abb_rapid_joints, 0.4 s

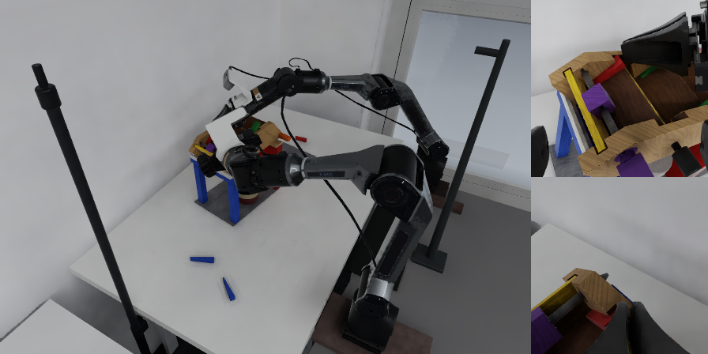R joints 37 130 -131 3 35 1, 512 101 251, 67 54 -51, 59 -80 -8, 0. L joints 9 86 -62 -81 49 77, 416 199 272, 69 -62 -37, -54 -78 30, 88. Camera -27 787 775, 38 -68 -63, -87 -49 0
T_ROB_R: MoveAbsJ [37.0,129.8,-130.8,3.4,35.4,1.4], vmax, fine, tool0;
T_ROB_R: g_MoveTo 0.0;
T_ROB_L: MoveAbsJ [9.0,86.4,-62.5,-80.7,49.2,77.4], vmax, fine, tool0;
T_ROB_L: g_MoveTo 87.6;

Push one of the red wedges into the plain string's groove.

T_ROB_R: MoveAbsJ [37.7,130.0,-131.1,3.2,35.8,2.0], vmax, fine, tool0;
T_ROB_L: g_MoveTo 87.7;
